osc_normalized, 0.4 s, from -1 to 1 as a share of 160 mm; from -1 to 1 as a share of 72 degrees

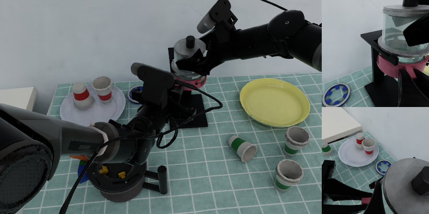R 524 6 213, 41 76 -49, 88 -47 1, 70. L 474 35 159, 87 -47 -18, -47 -88 0, 10. Camera 17 49 586, 68 4 -73, 1 -100 -4

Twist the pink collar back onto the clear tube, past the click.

[-0.007, 0.001, 0.014, 0.007, -0.002, -0.001, -0.16, -0.013, -0.012, 0.008, 0.009, 0.001, 0.039, 1.00]
